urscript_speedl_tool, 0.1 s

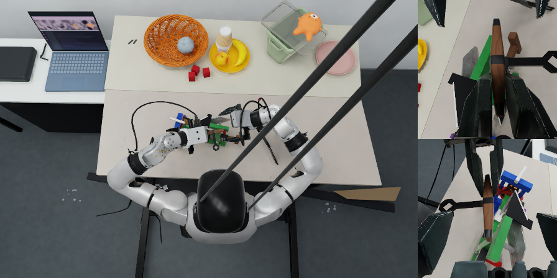R 56 812 307, -85 52 -5, -18 -20 96, 81. L 0 838 294, 74 57 37, 20 34 -92, 11. Camera 1046, 1 95 31, 100 -1 0

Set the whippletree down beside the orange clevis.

speedl(in_tool([0.003, 0.008, -0.014, 0.02, 0.02, 0.09]), a=5) # right
rq_move(0) # right
speedl(in_tool([0.005, 0.012, -0.003, 0.01, -0.03, 0.16]), a=5) # left
rq_move(255) # left
